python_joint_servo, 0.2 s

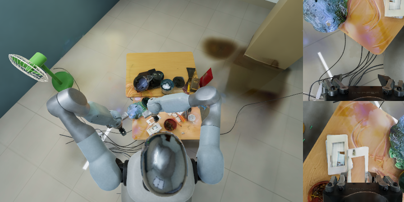R joints 31 77 -94 92 29 -38 -43, 390 7 94, 0 0 -100, 85 52 0, 46. L joints -66 -61 143 -121 -105 20 -7, 296 256 133, -1 0 -100, -82 -57 0, 82. Camera 4 32 1358, 40 -1 -92, -2 -100 0
right.servo_j([0.535, 1.348, -1.637, 1.601, 0.510, -0.670, -0.748])
right.gripper.move(0.046)
left.servo_j([-1.146, -1.071, 2.500, -2.117, -1.841, 0.344, -0.120])
left.gripper.move(0.082)

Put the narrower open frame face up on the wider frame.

right.servo_j([0.562, 1.362, -1.663, 1.618, 0.560, -0.670, -0.712])
right.gripper.move(0.035)
